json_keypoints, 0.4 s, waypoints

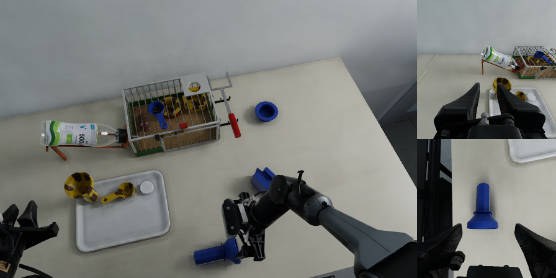R 187 -137 89, -15 46 -87, 98 -7 -21, 92. L 303 298 259, 89 0 -46, -1 -100 -1, 32. Camera 68 -40 864, 46 -10 -88, -21 -98 0
{"right": {"points": [205.3, -192.5, 193.7, 132.1, -133.0, 100.6, 241.8, -140.7, 77.3]}, "left": {"points": [196.5, 298.5, 314.4, 302.7, 272.2, 258.7, 303.1, 324.2, 259.1]}}

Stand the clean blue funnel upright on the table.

{"right": {"points": [193.0, -209.7, 188.7, 117.1, -151.1, 97.3, 225.9, -159.7, 70.5]}, "left": {"points": [196.6, 298.7, 314.3, 302.8, 272.3, 258.6, 303.2, 324.3, 259.0]}}
